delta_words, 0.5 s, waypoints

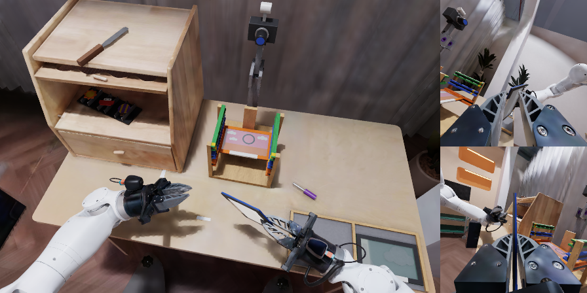R 114 675 233, -86 -6 51, 51 -23 83, 6. L -86 649 292, 92 -39 1, -15 -38 -91, 19. Camera 861, 0 83 56, 100 0 0

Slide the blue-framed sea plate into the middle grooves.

R left 43 up 23 away 28 tipnear 22 ccw 17 tipleft 28 close 6 L right 0 tipaway 0 open 1
